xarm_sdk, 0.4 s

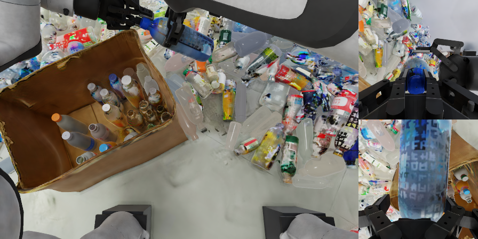R 553 144 488, 1 36 -93, -100 3 0, 85. L 561 202 520, 5 -88 -48, -1 -48 88, 24. Camera 172 104 938, 29 2 -96, 1 -100 -1
right.set_servo_cartesian([553.2, 144.3, 487.7, -179.9, 21.0, -91.8])
right.set_gripper_position(849)
left.set_servo_cartesian([561.1, 201.8, 519.7, 118.7, -2.0, 2.4])
left.set_gripper_position(237)

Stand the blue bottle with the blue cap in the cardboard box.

right.set_servo_cartesian([553.4, 136.6, 491.8, -180.3, 21.1, -92.0])
right.set_gripper_position(848)
left.set_servo_cartesian([561.3, 219.5, 521.2, 119.1, -1.5, 2.1])
left.set_gripper_position(0)
